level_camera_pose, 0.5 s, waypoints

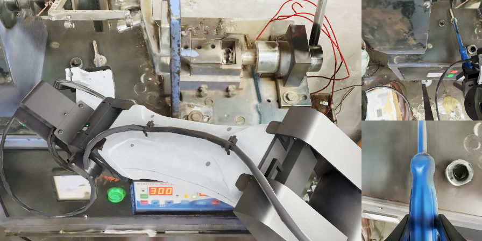R -111 640 292, -9 84 53, 98 -2 20, 25. L -261 389 272, -1 89 46, 100 0 2, 98. Camera 1019, 2 90 43, 100 -2 0
R472660323491584553598498520025 L435597318499589546600500502098

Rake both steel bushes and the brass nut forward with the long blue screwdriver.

R474661317493585552598496519000
